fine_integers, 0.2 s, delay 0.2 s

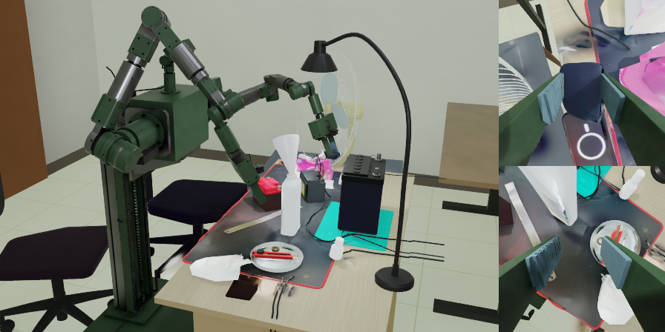R 409 -238 152, 39 22 -89, 57 -82 4, 47. L 475 494 68, 39 -8 -92, -22 -98 0, 42. Camera 905 -1674 802, -32 88 -34, 94 34 0
40882,-23753,15199,-28259,-9000,-6875,4724,47536,49440,6815,30192,-3312,6306,4181

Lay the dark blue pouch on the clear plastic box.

40878,-23757,15183,-28259,-8998,-6868,4768,47573,49399,13903,30247,-3153,6239,2515
